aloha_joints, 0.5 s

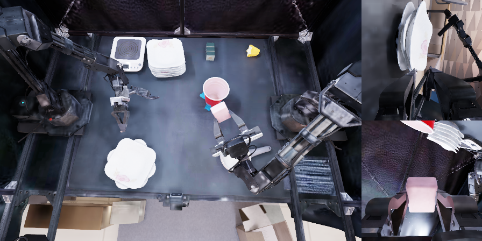R joints 47 17 23 -72 109 112, -77 -136 224, 93 38 -1, -36 86 -36, 35. L joints 27 11 50 -67 78 58, -87 202 96, -92 -17 -36, -34 -12 93, 19. Camera -314 -22 805, 35 2 -94, 3 -100 -1
[0.464, 0.188, 0.872, -1.167, 1.361, 1.007, 0.31, 0.827, 0.291, 0.393, -1.262, 1.897, 1.951, 0.58]

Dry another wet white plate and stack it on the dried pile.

[0.416, 0.275, 0.910, -1.241, 1.298, 1.102, 0.31, 0.827, 0.291, 0.393, -1.262, 1.897, 1.951, 0.00]
